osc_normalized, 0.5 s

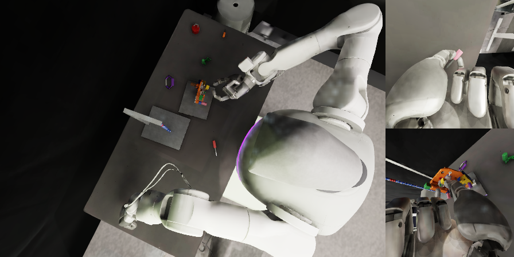R 378 -167 203, 94 30 -15, 28 -95 -14, 20, tips -50 -73 198, -47 -98 196, -29 -70 100, -9 -76 95, 8 -85 85. L 446 508 49, -37 33 -87, 62 78 3, 11, tips -41 87 190, -41 105 190, -23 78 97, -4 79 90, 17 85 83. Camera 347 107 1089, 4 -9 -100, -90 -44 0

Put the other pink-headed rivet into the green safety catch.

[-0.029, -0.074, 0.075, 0.000, 0.000, 0.000, 0.02, -0.023, 0.046, 0.017, -0.021, -0.049, 0.020, 0.000, 0.000, 0.000, 0.000, 0.000, 0.000, 0.000, 0.000, 0.000, 0.004, 0.001, 0.006, 0.000, 0.000, 0.000, 1.00, 0.000, 0.000, 0.000, 0.000, 0.000, 0.000, 0.000, 0.000, 0.000, 0.000, 0.000, 0.000, 0.000, 0.000, 0.000]
